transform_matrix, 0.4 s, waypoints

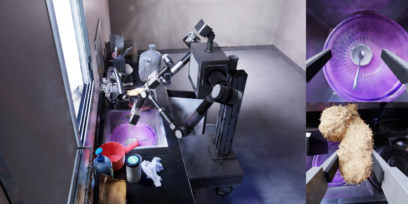R 448 -79 431, 70 -4 -71, -6 -100 0, 39. L 558 97 243, 39 -2 -92, -6 -100 -1, 74. Camera 538 1624 1491, -8 -82 -56, -100 10 0
right matrix: 0.710 -0.060 0.701 0.448 -0.045 -0.998 -0.040 -0.079 0.702 -0.003 -0.712 0.431; gripper: 0.039
left matrix: 0.920 -0.063 0.386 0.558 -0.062 -0.998 -0.017 0.097 0.386 -0.008 -0.922 0.243; gripper: 0.074

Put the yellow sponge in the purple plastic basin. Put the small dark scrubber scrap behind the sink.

right matrix: 0.799 -0.060 0.598 0.448 -0.008 -0.996 -0.089 -0.041 0.601 0.066 -0.796 0.316; gripper: 0.036
left matrix: 0.986 -0.131 0.104 0.509 -0.130 -0.991 -0.014 0.184 0.105 0.000 -0.994 0.238; gripper: 0.064
